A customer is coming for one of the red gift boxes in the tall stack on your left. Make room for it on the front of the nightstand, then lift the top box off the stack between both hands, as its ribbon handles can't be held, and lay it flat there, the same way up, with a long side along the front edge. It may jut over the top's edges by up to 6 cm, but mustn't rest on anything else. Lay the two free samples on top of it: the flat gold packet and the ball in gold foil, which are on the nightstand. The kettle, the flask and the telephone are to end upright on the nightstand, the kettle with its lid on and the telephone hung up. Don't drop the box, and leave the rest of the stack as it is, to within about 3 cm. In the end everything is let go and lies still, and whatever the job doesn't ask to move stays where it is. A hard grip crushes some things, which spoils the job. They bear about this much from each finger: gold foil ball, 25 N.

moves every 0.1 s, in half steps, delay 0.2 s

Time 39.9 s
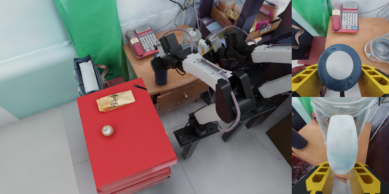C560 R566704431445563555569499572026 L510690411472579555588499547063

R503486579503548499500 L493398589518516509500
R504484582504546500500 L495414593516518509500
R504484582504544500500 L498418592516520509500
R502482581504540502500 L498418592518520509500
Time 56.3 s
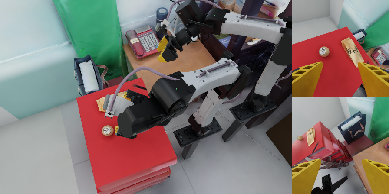C560 R504659389420553471495542591094 L474649315436571531513470595082

R430452431490454527500 L487488414520452501500
R430456431490454527500 L495492413520454501500
R433458430490454527500 L498496410517456502500
R437468427491458525500 L509500412513462505500
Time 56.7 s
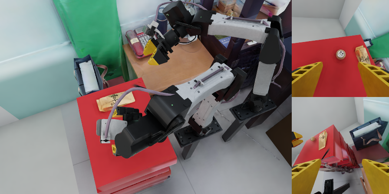C560 R493655380423542453472544585094 L470652301431569523492462592082

R440478425492460523500 L517508414512466504500
R450488423493468517500 L524518426512474504500
R461494429495476513500 L525522441510482503500
R470494441495482509500 L525518454508486502500
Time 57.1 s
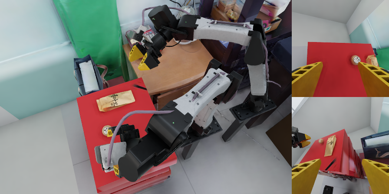C560 R483653370428532438453543577094 L471655287428568513477458587082

R480490462496488507500 L520504472504492505500
R482492470495492504500 L519500478502494505500
R484496471496494503500 L519500481499496506500
R485498469 L520502479499496506500
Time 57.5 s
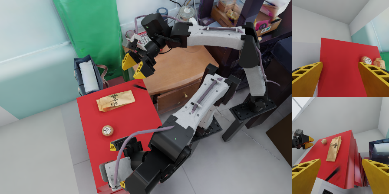C560 R480654363431529434447542574094 L473660282428568513472454584082

R485502469 L519500481499498506500
R484504475 L518498483499498506500
R484506480 L518498483499498506500
R483508482 L517498484499498506500
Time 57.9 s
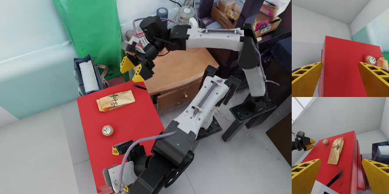C560 R479654359432528432445542572094 L475662279427568513472454584082

R483510482 L517498484499498506500
R485510485 L514494487499498506500
R487508491 L510490490499496506500
R489506494 L509488491497496505500
